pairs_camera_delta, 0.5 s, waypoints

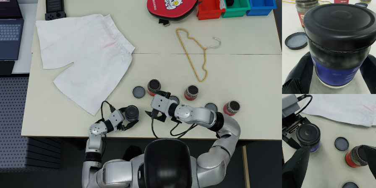R 39 32 986, -71 -22 67, 38 -92 9, 73. L -36 87 1093, 83 -37 41, 50 82 -27, 58. Camera 1109, -1 -31 -95

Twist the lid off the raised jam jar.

R: position x=-36 y=-5 z=-57 rotation rx=+9.0 ry=-7.8 rz=-19.4 grip=+1 | L: position x=+6 y=-68 z=-83 rotation rx=+21.2 ry=-12.7 rz=-8.2 grip=-41
